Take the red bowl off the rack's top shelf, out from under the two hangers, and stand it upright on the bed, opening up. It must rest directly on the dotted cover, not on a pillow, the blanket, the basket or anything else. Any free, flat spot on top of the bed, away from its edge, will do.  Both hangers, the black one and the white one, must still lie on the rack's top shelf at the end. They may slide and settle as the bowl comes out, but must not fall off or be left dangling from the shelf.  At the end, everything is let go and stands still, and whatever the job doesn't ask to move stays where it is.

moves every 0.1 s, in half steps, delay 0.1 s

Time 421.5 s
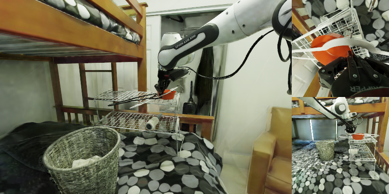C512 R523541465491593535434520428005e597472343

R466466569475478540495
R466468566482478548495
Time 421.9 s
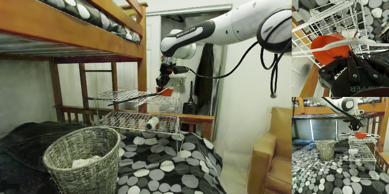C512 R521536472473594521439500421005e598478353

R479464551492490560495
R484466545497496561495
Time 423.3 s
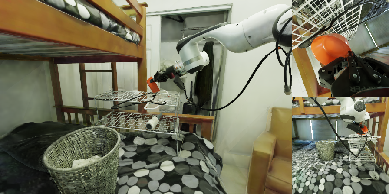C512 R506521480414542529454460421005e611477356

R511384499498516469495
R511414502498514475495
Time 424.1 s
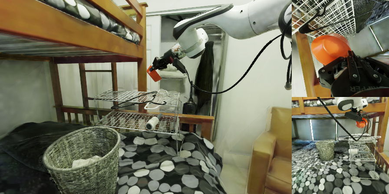C512 R507504478422554533444466424005e608472349

R502502510
R499498507
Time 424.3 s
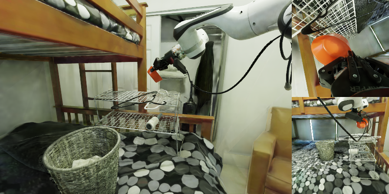C512 R508505478423554534444466425005e608473349

R498494506
R496496504
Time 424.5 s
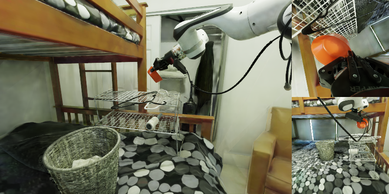C512 R508505479423554534443466425005e608473350

R497496503
hold
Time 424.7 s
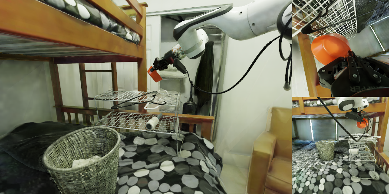C512 R507505479423554534444466425005e608473350

hold
hold
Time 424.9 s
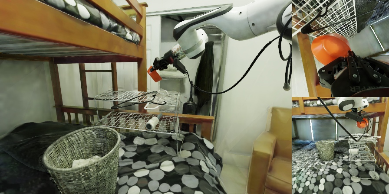C512 R507505479423554534444466425005e607473350

hold
R505504473498506490495
R511506446496514483495
R516506415494516479495
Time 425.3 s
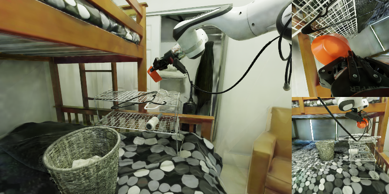C512 R507505479424555534442467425005e607473349

R525506391493518478495
R536508377493518478495
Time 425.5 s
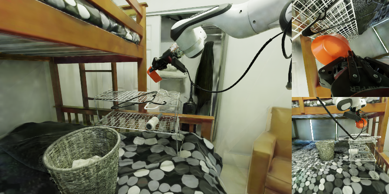C512 R506505475427559536439468428005e607471346

R541512400495514482495
R546518399495514482495
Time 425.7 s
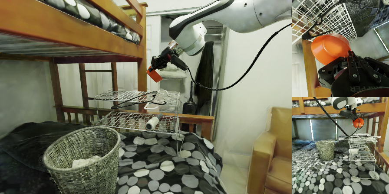C512 R506504468431562537435470430005e607467340

R550524398493514481495
R549528391493516478495
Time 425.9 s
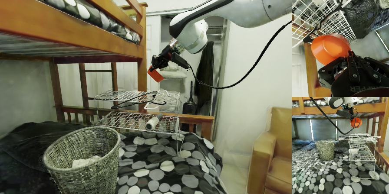C512 R507504462434565538432471432005e608464334

R543522407495514482495
R542524404496514483495
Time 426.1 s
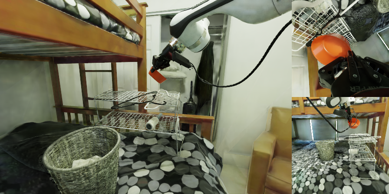C512 R509506454440570539428474436005e609461328

R545528401495514482495
R547534392494516479495
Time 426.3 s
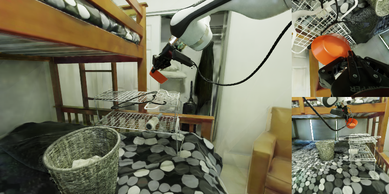C512 R509506450442571540426475437005e610460324

R543530410496514483495
R541536405496514483495
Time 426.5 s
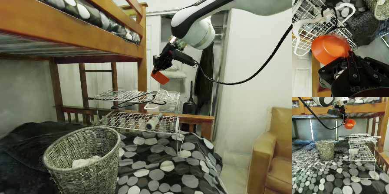C512 R511507445447574541423478440005e611459320

R542542401495514482495
R543550394493514481495
